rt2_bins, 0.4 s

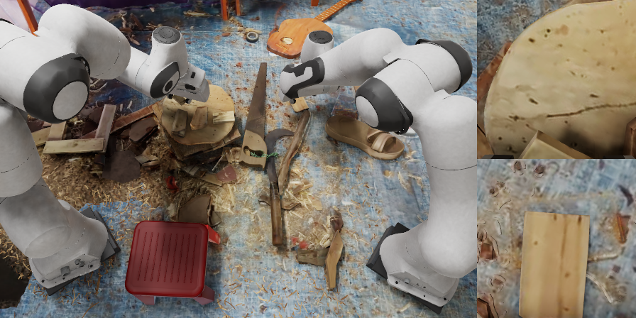R 547 -193 69, -1 0 -100, 45 -89 0, 73. L 451 227 163, 4 3 -100, -22 -97 -4, 48. Camera -234 14 1115, 45 1 -90, 5 -100 1

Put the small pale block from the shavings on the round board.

0 128 128 128 128 127 127 10 129 128 128 128 128 128 118
